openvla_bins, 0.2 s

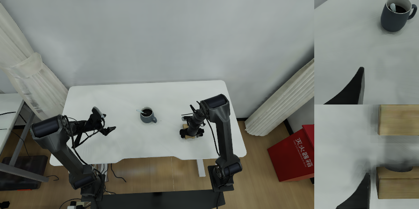R 209 200 1119, 2 51 86, 100 -7 3, 84. L -278 100 1013, 59 -7 81, 65 64 -42, 99. Camera 1079, -1 -52 -85

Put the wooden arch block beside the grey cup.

128 128 128 128 128 128 123 128 128 128 128 128 128 255
